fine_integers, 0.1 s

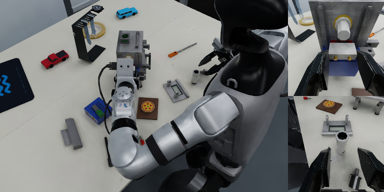R 168 -181 67, 39 77 -49, 89 -45 0, 42. L 329 49 124, 61 -74 -28, -77 -63 1, 40. Camera -78 437 711, 40 -46 -79, -75 -66 0
16809,-18147,6663,-19923,-12240,-11608,4202,32929,4875,12397,19596,-9181,14675,3977

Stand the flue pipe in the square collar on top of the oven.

16813,-18172,6648,-19941,-12236,-11596,4223,33203,4411,12450,19547,-9245,14730,0
